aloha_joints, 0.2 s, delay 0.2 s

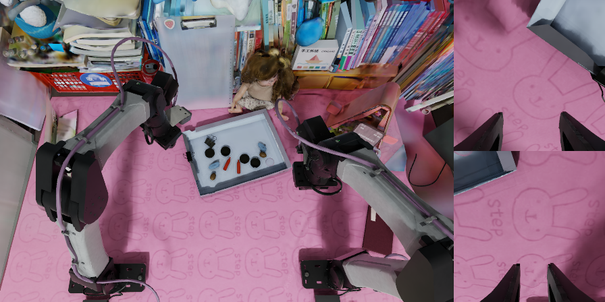R joints 19 86 60 -64 0 19, 235 -230 104, 0 0 -100, 0 -100 0, 21. L joints -20 121 98 -67 0 20, 381 170 79, 0 0 -100, -65 -76 0, 41. Camera 48 -6 822, 37 -1 -93, -2 -100 0
[-0.353, 2.120, 1.713, -1.165, 0.000, 0.358, 0.46, 0.330, 1.502, 1.041, -1.109, 0.002, 0.331, 0.23]

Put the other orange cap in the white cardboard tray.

[-0.353, 2.120, 1.713, -1.165, 0.000, 0.358, 0.45, 0.327, 1.497, 1.041, -1.115, 0.002, 0.322, 0.22]
